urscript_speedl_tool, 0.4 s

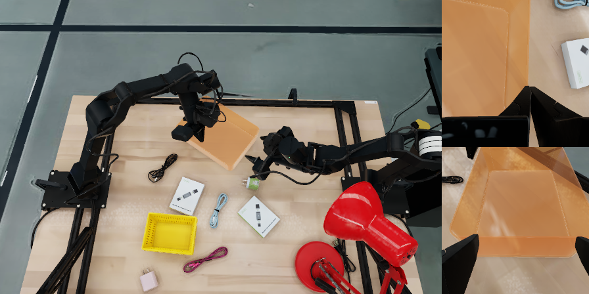R 124 923 436, -68 53 51, 60 -1 80, 79. L -62 924 470, 21 87 -45, -52 -29 -80, 0. Camera 1031, 1 90 43, 100 -1 0

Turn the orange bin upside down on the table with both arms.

speedl(in_tool([0.000, 0.000, 0.000, 0.00, 0.00, 0.00]), a=5) # right
rq_move(1) # right
speedl(in_tool([-0.130, -0.110, -0.106, 0.20, 0.45, 0.26]), a=5) # left
rq_move(255) # left
